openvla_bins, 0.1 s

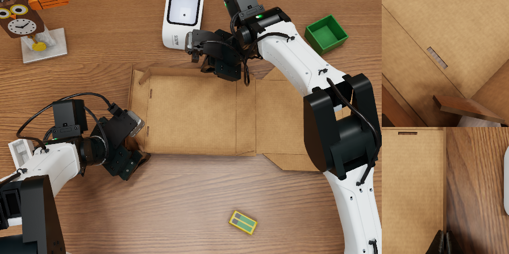R 34 -134 954, -55 23 80, 5 -95 31, 3. L -129 42 927, 52 -5 85, 69 60 -39, 84. Camera 905, -4 -32 -95

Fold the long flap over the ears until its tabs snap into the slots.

128 128 128 128 128 128 0 128 128 128 129 128 128 228
